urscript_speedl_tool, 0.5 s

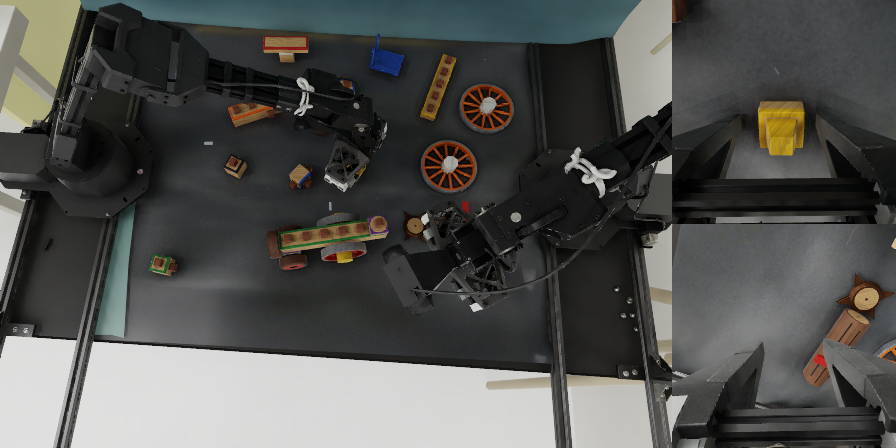R 183 650 121, 0 100 0, -44 0 90, 43. L 45 797 345, 0 100 0, 55 0 84, 54. Camera 811, 1 96 27, 100 -1 0

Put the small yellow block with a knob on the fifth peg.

speedl(in_tool([0.000, 0.000, 0.000, 0.00, 0.00, 0.00]), a=5) # right
rq_move(87) # right
speedl(in_tool([0.000, 0.001, 0.000, 0.00, 0.00, 0.00]), a=5) # left
rq_move(255) # left
